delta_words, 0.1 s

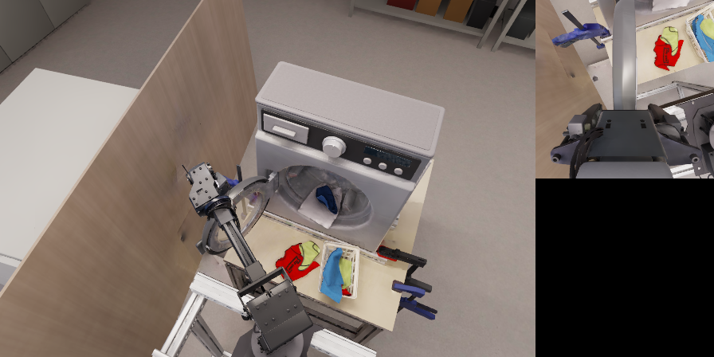R -107 690 387, 12 98 14, 74 1 -67, 53. Camera 1009, -1 83 55, 100 1 0

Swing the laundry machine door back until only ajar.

R right 1 down 3 away 2 tipright 1
